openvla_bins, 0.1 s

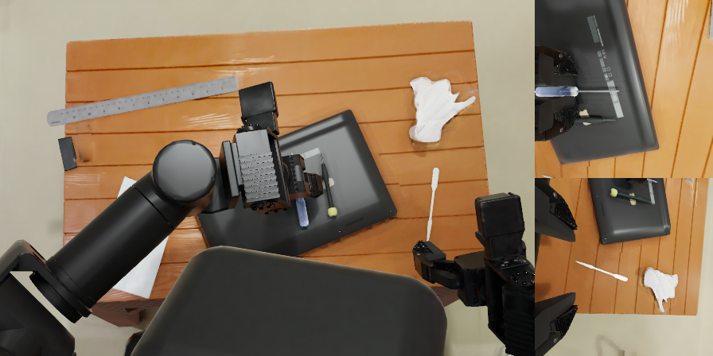R 273 89 1011, -9 -28 96, 98 -18 4, 70. L 48 24 1082, 25 15 96, 95 -21 -21, 14. Camera 1106, 0 -23 -97

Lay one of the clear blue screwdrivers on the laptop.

128 128 128 128 128 128 217 128 128 128 128 128 128 0
